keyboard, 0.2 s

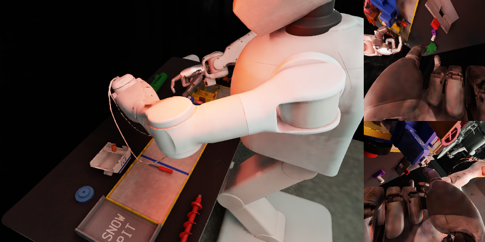R -11 651 882, -40 61 -68, 84 -5 -55, 39, tips -56 -68 199, -53 -117 199, -28 -77 96, -8 -81 90, 9 -89 81. L -175 621 828, 28 87 41, -82 -1 57, 31, tips -54 73 195, -52 112 195, -29 79 95, -10 81 92, 9 87 82. Camera 765, 0 68 73, 100 0 0

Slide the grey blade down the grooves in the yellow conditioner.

R> a56 f16 s9 i6 l2 z2 L> z3
